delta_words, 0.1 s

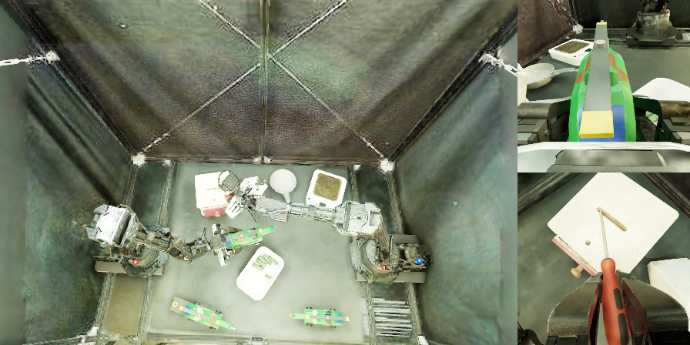R -115 1067 404, -59 71 39, 60 5 80, 14. L -58 1121 255, 90 32 29, 28 9 -96, 53. Camera 1244, 0 90 43, 100 0 0

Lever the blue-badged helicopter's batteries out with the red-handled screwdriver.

R left 29 up 6 away 26 tipaway 5 cw 1 tipleft 5 close 14 L left 13 down 31 away 19 tipnear 3 ccw 3 tipleft 2 close 42
